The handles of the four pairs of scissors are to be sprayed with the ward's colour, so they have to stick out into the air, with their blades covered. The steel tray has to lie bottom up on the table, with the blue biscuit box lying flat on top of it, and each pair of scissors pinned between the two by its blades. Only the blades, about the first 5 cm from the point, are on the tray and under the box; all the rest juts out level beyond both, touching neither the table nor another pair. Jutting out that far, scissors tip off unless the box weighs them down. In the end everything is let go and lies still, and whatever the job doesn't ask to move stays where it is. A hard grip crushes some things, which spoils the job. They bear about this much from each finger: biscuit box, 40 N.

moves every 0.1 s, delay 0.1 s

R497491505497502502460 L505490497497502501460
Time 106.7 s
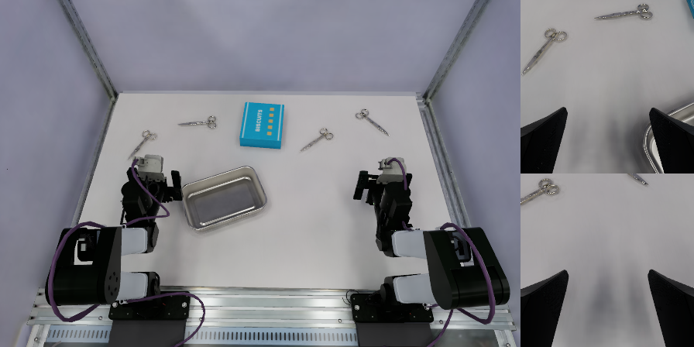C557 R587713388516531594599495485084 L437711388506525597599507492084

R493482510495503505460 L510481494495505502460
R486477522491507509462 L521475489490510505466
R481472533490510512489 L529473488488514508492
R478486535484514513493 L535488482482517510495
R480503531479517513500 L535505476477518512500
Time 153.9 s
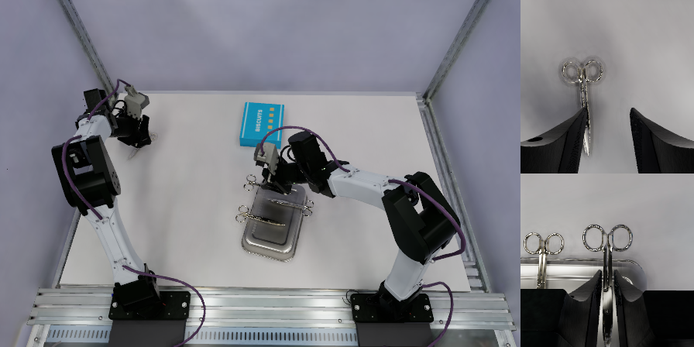C557 R502711382424558529530492595011 L411721429535572559585501448043

R502517505497504499490 L481525514502496501500
R502516503498503499490 L487519513503497501500
R503511502498502499490 L489517512503498501500
R502503502 L491517510503499501500
R500498503 L492520508
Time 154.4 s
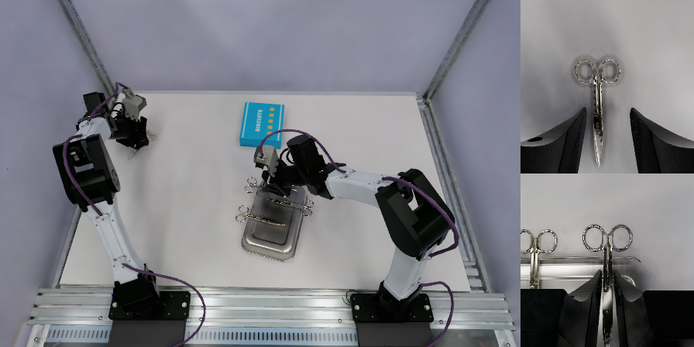C557 R503715383426560529532494594011 L407726431533572561587502451043

R500497502 L493523506
R500498501 L494526504
L494524503
L495524501499499499500
L496523500498499499500
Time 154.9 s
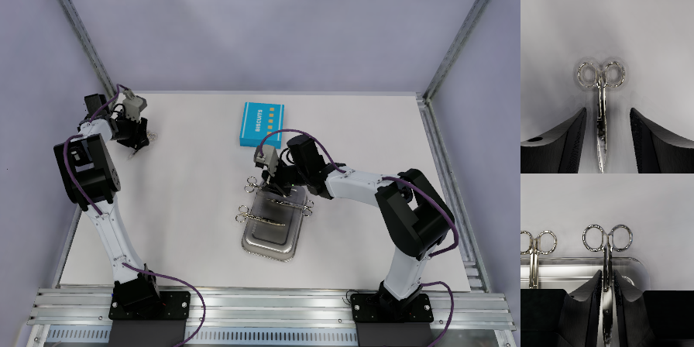C557 R503715383426560530533494594011 L407728432532572562587503451043

L495521500
L496521500
L495520500
L495520500
L495520500
L495520500
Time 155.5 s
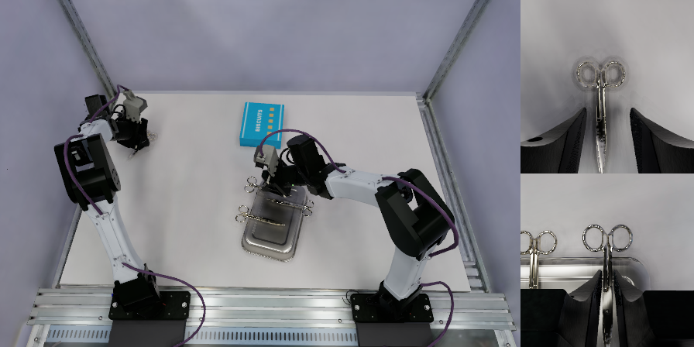C557 R503715383426560530533494594011 L407729432533572561587502451043

L496517500
L496510500
L498506499
L499506498
L500506497
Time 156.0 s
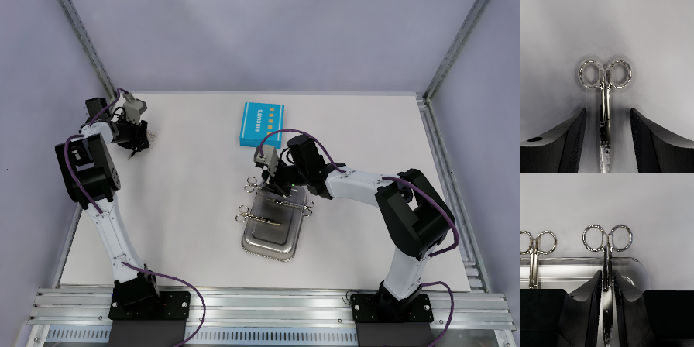C557 R503715383426560530533494594011 L406732433533572562588502452043

L500506497
L500506497
L500506497
L500506497
L500506497
L500506497
L500506497
R500504500499500499490 L500505497498500500460
R501509499498500498490 L500505497498500500460
R501513499497500498490 L500506496498500500470
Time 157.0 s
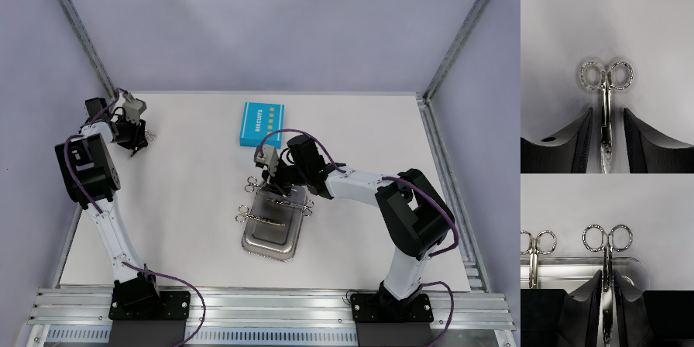C557 R503715383426560530533494594011 L406732433533571562588502452021

R501516498496500497490 L500506496498500501489
R501516498496500497490 L500505496498500501489
R501512499497500498490 L500506496498500501489
R501508500498500499517 L500506496
R500506500499500499517 L500505496
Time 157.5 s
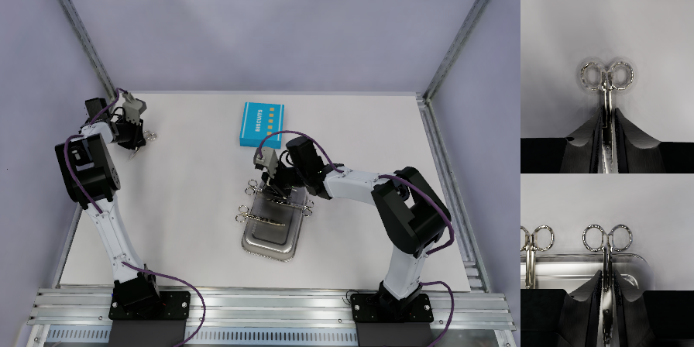C557 R503718383427562528533495594012 L406732433533571563587502452012

R500506500499500499515 L500506496
R499505499 L500506496
R499505499 L500505496
R499505499 L500505496
R499504499 L500506496
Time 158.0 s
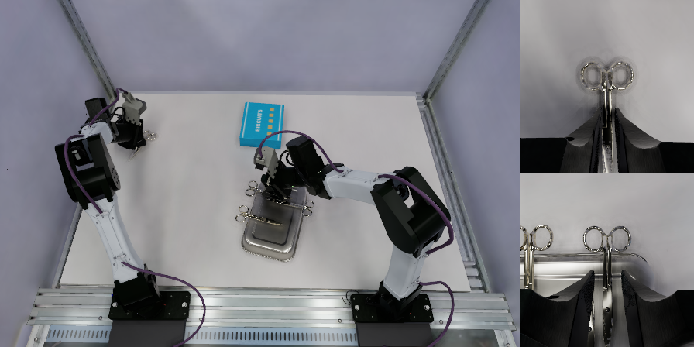C557 R503719383427562528533496594027 L406732433533571563587502452012

R500502500 L499498497499500501490
L498491499501500502490
R499484502504500502500 L498483500502500503490
R498469504507500505500 L497474502504500503490
R501462510507501505500 L496464504506500504490
R504455517506502505500 L496455505508500505490
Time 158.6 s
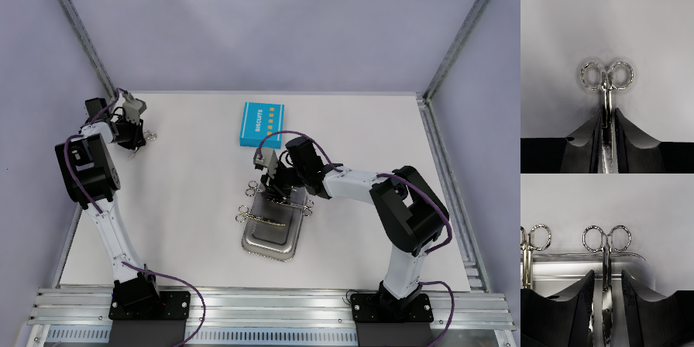C557 R503719383427562529533496594027 L406732433533571563587502452012

R510460529505503505500 L504445500508502505490
R517472536502504505500 L512435494508505504490
R519484532500503503500 L517429493508506503490
R518496530498503502500 L525426491510510503490
R515506528497502502500 L533428489511512502490
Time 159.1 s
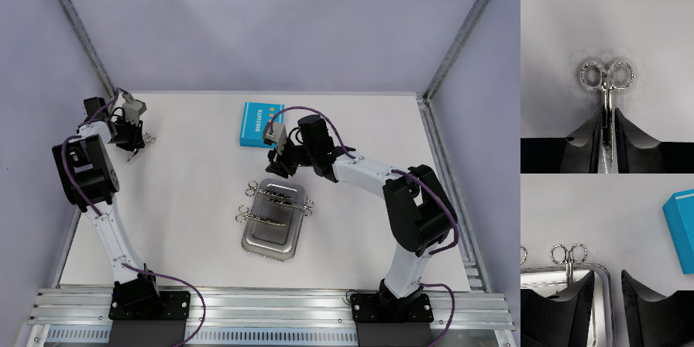C557 R507705397425554538540491591027 L407728429532573560587501451012

R515509529497502502500 L543435484511515501490
R513507522498501502500 L539442489511514500490
R513505525499501502494 L541445489511515500490
R512503526500501503494 L542446488512515499490
R513505532500502503500 L547446483511517498490
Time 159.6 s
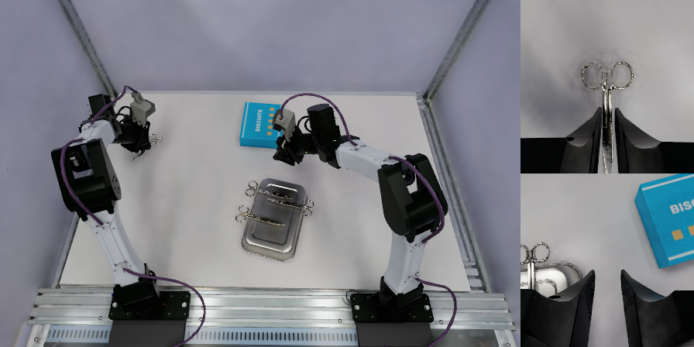C557 R512708409426553540544494590024 L416721420537575555582502442012

R513506525499502502500 L542446488512515498490
R513507526500502503500 L543445489513516497490
R511506527500502503500 L544449486512516497490
R512507533501502504500 L549451481511517496490
R511506528501502503500 L543453486511515496490
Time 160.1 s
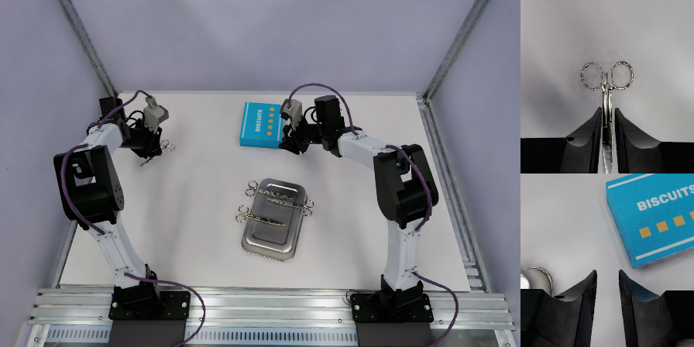C557 R517711421426552543548496587022 L427717411544575549573502432012

R512510526501502503500 L544453485512516496490
R510512526501502503500 L544455484512516496490
R509514530502502504500 L549456478511517496490
R508512525502502504500 L543457484511515495490
R506506514501501503500 L544457484511515495490
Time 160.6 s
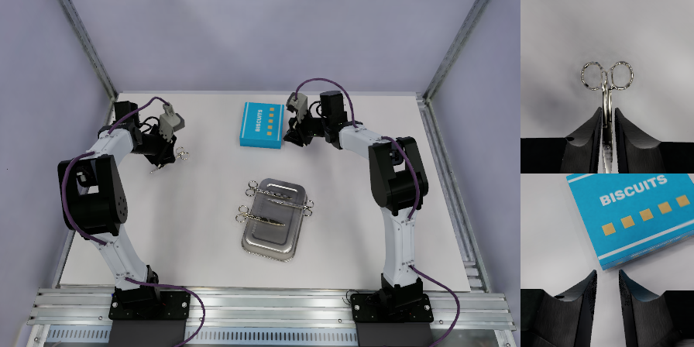C557 R522717432427551546552497585022 L440715402551575542563501422012

R501498506502500503500 L544459482511515495490
R497491503502500503500 L548461477510516495490
R497491503502500503500 L543461481510515495490
R497492501 L543460482510515494490
R498493501 L542462481510515494490
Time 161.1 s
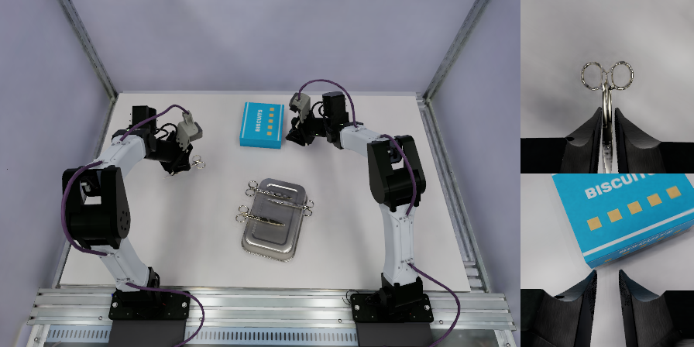C557 R524720434427550547553497585022 L451712394556575535551502414012

R498494501 L548465475509516494490
R499495500 L543465479509514493490
R499496500 L542465479509514493490
R500497499 L542465479509514493490
R500498499 L547467475508516493490
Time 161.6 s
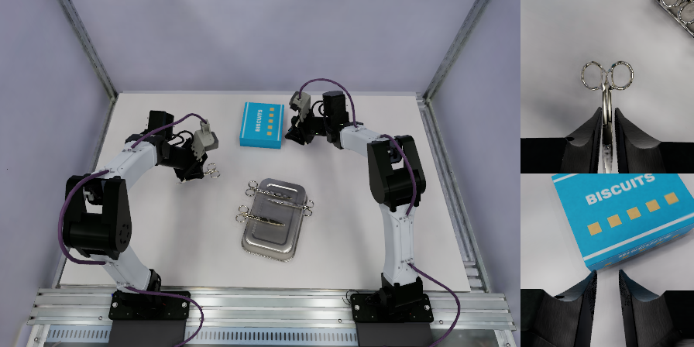C557 R523718435426548547553498585022 L462711386561575527540501408012

R500498499 L542466479508514493490
L540468479508513492490
R501498500 L540469478507513492490
L546470473507514492490
L542468480508513492490
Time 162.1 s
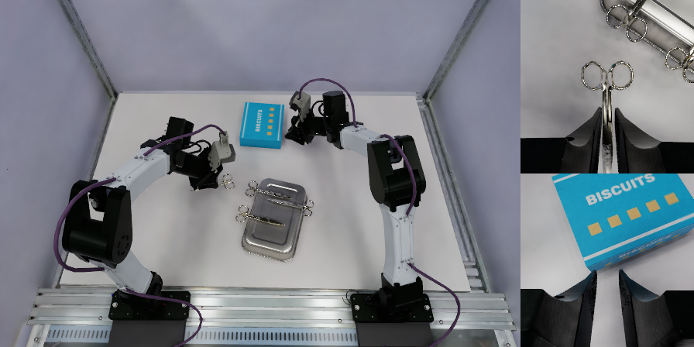C557 R523718435426548547553498585022 L474711377564575517525501403012

L541468480508512492490
L540469481508511491490
L545470477507512491490
L540470481508510491490
L540470483508510491490
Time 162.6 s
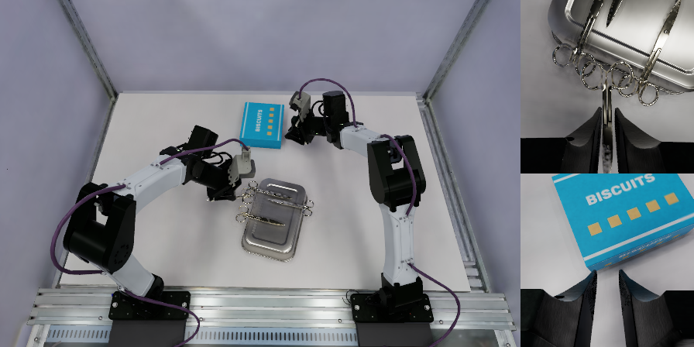C557 R523718435426548547553498585022 L486712366566575506509500400012

L540471484508510491490
L545472480508511492490
L539472484507509492490
L539475484507509492490
L539478485506509492490
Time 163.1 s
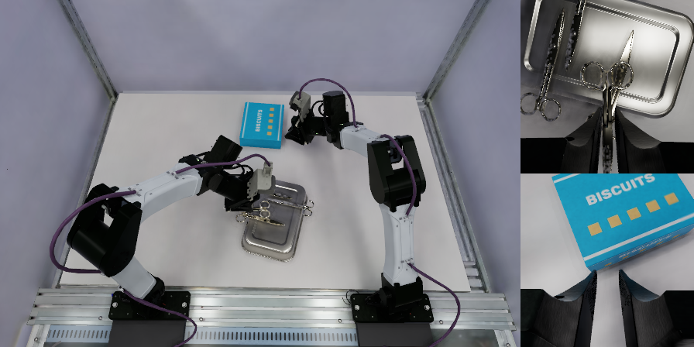C557 R523718435426548547553498585022 L497711357567574497496500400012

L546480481506511492490
L541480484505510492490
L541481486505509491490
L540479490506508490490
L543478490506508490490
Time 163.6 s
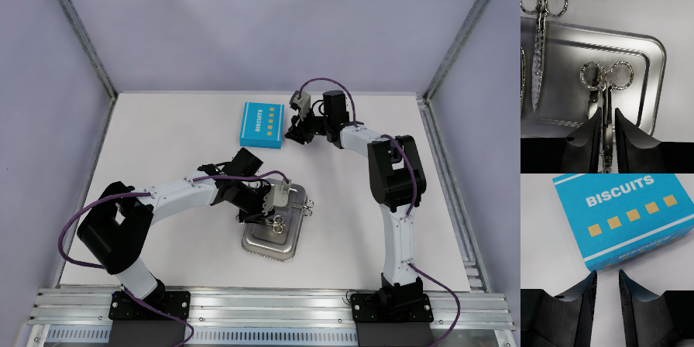C557 R523718435426548548553497585022 L506715349565575489484499401012

L543477489506508490490
L536473496506506489490
L532472502506504488490
L530473504506503488490
L530474503506503489490
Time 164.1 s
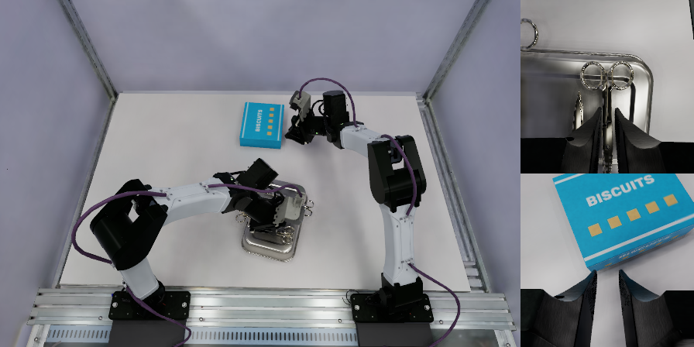C557 R523718435426548548553498585022 L512719344564575484476499403012

L529475501505503489490
L527476500504503490490
L524478500504503490490
L523479499503503491490
L522481498503503492490
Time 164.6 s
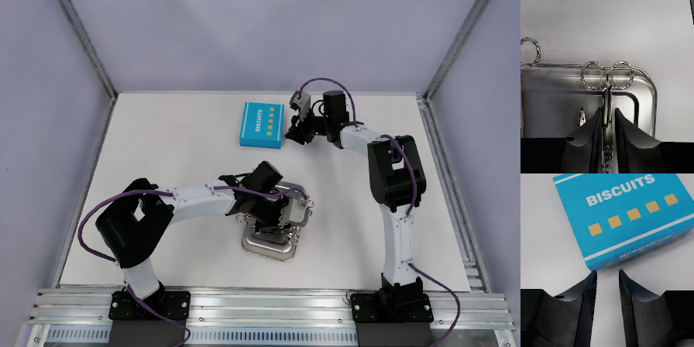C557 R523718435426548547553498585022 L516720343566574484474502404012

L520480498503503492490
L518480498502502493490
L515480498502502494490
L514480499502502494490
L514480498502502494490
